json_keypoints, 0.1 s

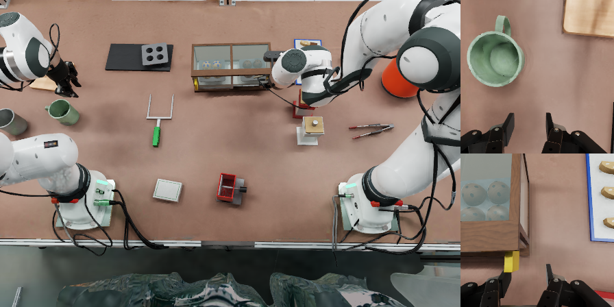R 434 -192 69, 39 2 -92, 4 -100 0, 50. L 370 595 129, 3 1 -100, 100 -5 2, 45. Camera -234 -27 1034, 36 1 -93, 1 -100 -1
{"right": {"points": [387.4, -194.6, 180.0, 432.5, -157.3, 69.5, 435.1, -227.5, 69.2]}, "left": {"points": [367.3, 593.3, 249.0, 403.0, 592.9, 129.9, 337.7, 596.1, 128.3]}}

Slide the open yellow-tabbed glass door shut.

{"right": {"points": [387.4, -194.6, 180.0, 432.5, -157.6, 69.5, 435.1, -227.2, 69.2]}, "left": {"points": [367.8, 625.7, 258.8, 401.0, 629.3, 139.0, 336.4, 623.1, 138.5]}}
